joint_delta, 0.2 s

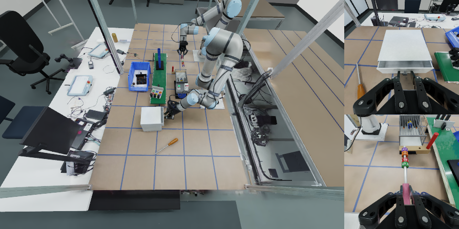R joints 82 -107 143 -120 -60 -102, 304 -142 130, -2 51 -86, 100 5 1, 20. L joints -29 -98 -134 -14 57 49, 480 658 141, 63 4 -77, 6 -100 0, 35. Camera 461 1142 1032, -4 -49 -87, -100 0 5

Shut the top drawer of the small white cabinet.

R500500500500500500480 L481476521519503476501
